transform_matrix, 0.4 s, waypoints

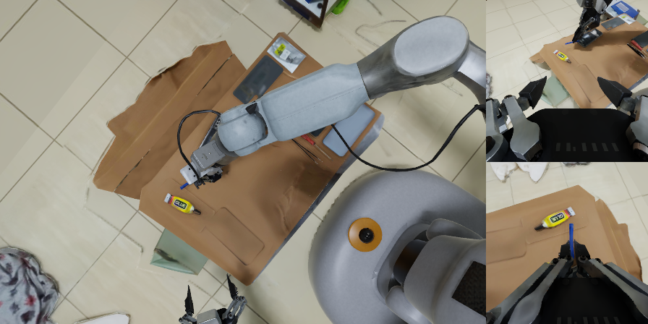R 595 137 47, 20 54 -82, 94 -35 0, 8. L 417 306 162, 57 -45 -68, -61 -79 0, 92. Camera 476 66 966, 3 -5 -100, -83 -55 0
right matrix: 0.293 0.935 0.200 0.595 0.765 -0.354 0.537 0.137 0.573 -0.004 -0.819 0.047; gripper: 0.008
left matrix: 0.542 -0.613 0.574 0.417 -0.418 -0.790 -0.449 0.306 0.729 0.004 -0.684 0.162; gripper: 0.092

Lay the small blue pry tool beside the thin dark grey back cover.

right matrix: 0.209 0.967 0.148 0.573 0.790 -0.256 0.557 -0.017 0.577 0.000 -0.817 0.053; gripper: 0.000
left matrix: 0.541 -0.613 0.575 0.417 -0.418 -0.790 -0.448 0.306 0.729 0.002 -0.684 0.162
